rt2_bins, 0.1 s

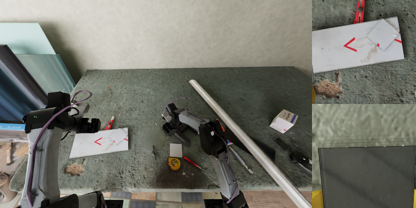R 467 -69 13, 24 17 -96, 58 -81 0, 81. L 274 362 320, 51 3 -86, 1 -100 -3, 94. Camera -85 30 822, 71 1 -71, 0 -100 -1

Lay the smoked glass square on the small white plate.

0 130 129 140 128 129 128 54 128 128 128 128 128 128 0
